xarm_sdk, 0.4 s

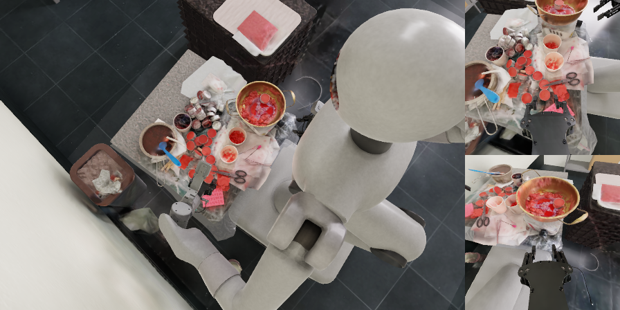R 132 -183 68, 76 20 -62, 24 -97 -1, 44. L 304 193 73, 13 -64 -76, -98 -20 0, 44. Camera 110 317 1243, 14 -21 -97, -83 -56 1
right.set_servo_cartesian([131.7, -182.8, 67.9, -179.3, -51.9, 13.6])
right.set_gripper_position(526)
left.set_servo_cartesian([304.3, 193.5, 72.8, -179.8, -40.6, -78.5])
left.set_gripper_position(536)

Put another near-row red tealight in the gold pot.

right.set_servo_cartesian([131.7, -182.9, 67.9, -179.4, -51.9, 13.6])
right.set_gripper_position(512)
left.set_servo_cartesian([305.4, 194.7, 64.8, -180.1, -40.3, -78.1])
left.set_gripper_position(539)
